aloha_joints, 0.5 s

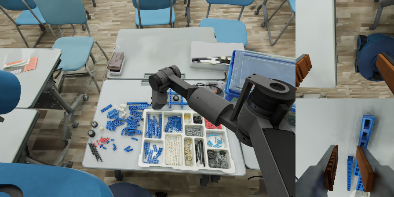R joints 11 83 -46 -94 -57 -57, 533 -157 30, 19 31 -93, -97 -6 -22, 19. L joints -47 17 -115 -104 103 -48, 305 434 225, -2 -3 -100, 7 -100 2, 68. Camera 79 -212 749, 54 10 -84, 7 -100 -7
[-0.814, 0.302, -2.006, -1.818, 1.796, -0.833, 1.00, 0.194, 1.457, -0.809, -1.647, -0.988, -0.993, 0.28]

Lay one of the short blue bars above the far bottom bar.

[-0.814, 0.302, -2.006, -1.818, 1.796, -0.833, 1.00, 0.209, 1.505, -0.743, -1.586, -1.050, -1.017, 0.29]
